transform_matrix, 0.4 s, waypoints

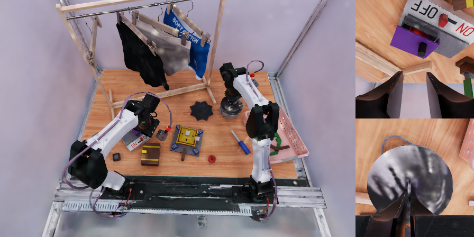R 459 -240 99, 22 -45 -87, -90 -43 -1, 4. L 281 233 139, 23 4 -97, -89 41 -20, 31. Camera -165 40 956, 51 2 -86, 2 -100 -1
right matrix: 0.369 -0.902 0.224 0.459 -0.784 -0.431 -0.447 -0.240 0.500 -0.010 -0.866 0.099; gripper: 0.004
left matrix: -0.391 -0.890 0.235 0.281 -0.910 0.412 0.043 0.233 -0.135 -0.197 -0.971 0.139; gripper: 0.031

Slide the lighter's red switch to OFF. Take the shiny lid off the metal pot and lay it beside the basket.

right matrix: 0.316 -0.890 0.328 0.498 -0.782 -0.441 -0.442 -0.277 0.538 -0.117 -0.835 0.113; gripper: 0.000
left matrix: -0.154 -0.980 0.126 0.269 -0.988 0.152 -0.030 0.249 0.010 -0.129 -0.992 0.140; gripper: 0.030
